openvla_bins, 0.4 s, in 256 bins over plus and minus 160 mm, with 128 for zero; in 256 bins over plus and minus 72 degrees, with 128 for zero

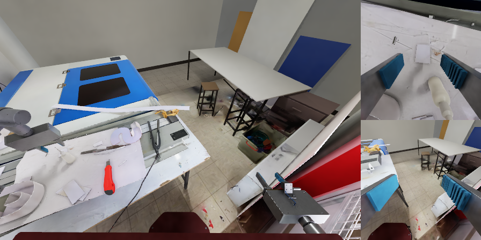R 380 244 530, -1 -38 92, 100 1 1, 74. L -683 146 663, -16 55 82, 81 -40 42, 63. Base. Camera 648, 1 -71 -70

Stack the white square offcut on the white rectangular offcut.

128 128 128 128 128 128 255 129 133 142 129 128 128 211 128 128 128
